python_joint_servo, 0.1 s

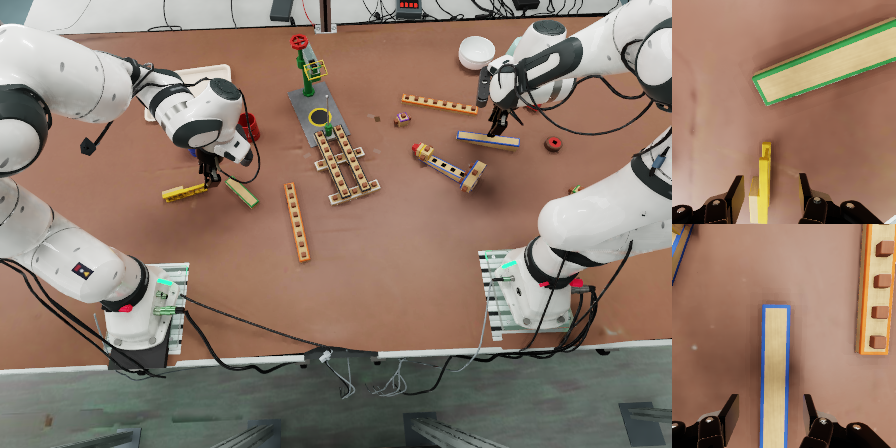R joints -4 6 6 -147 -3 152 -68, 445 -500 77, -1 0 -100, 96 -29 -1, 58. L joints -33 3 -2 -149 21 130 17, 313 371 78, -10 40 -91, -94 -35 -5, 50. Camera -257 11 1030, 39 -1 -92, -5 -100 -1
right.servo_j([-0.062, 0.098, 0.113, -2.569, -0.055, 2.661, -1.181])
right.gripper.move(0.058)
left.servo_j([-0.577, 0.059, -0.038, -2.594, 0.368, 2.268, 0.297])
left.gripper.move(0.050)

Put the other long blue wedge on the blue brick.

right.gripper.move(0.057)
left.servo_j([-0.557, 0.038, -0.016, -2.613, 0.419, 2.243, 0.367])
